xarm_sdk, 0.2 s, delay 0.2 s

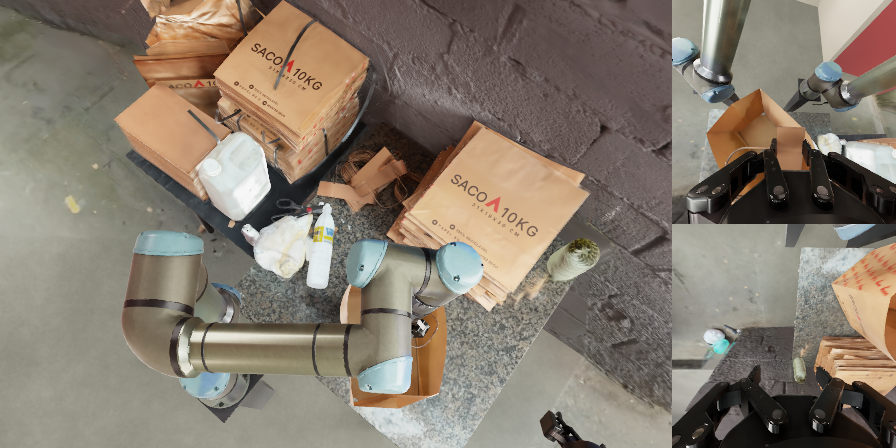R 376 -366 432, 50 0 -87, 0 100 0, 88. L 311 46 433, -27 19 -95, 1 98 19, 42. Camera 102 -7 1499, 27 22 -94, 63 -78 0
right.set_servo_cartesian([375.7, -365.6, 431.5, -179.8, 30.1, 179.9])
right.set_gripper_position(850)
left.set_servo_cartesian([311.5, 45.6, 432.8, 168.7, -15.4, -177.7])
left.set_gripper_position(408)

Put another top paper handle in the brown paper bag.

left.set_servo_cartesian([285.5, 33.4, 334.3, 167.8, -16.6, -176.9])
left.set_gripper_position(20)
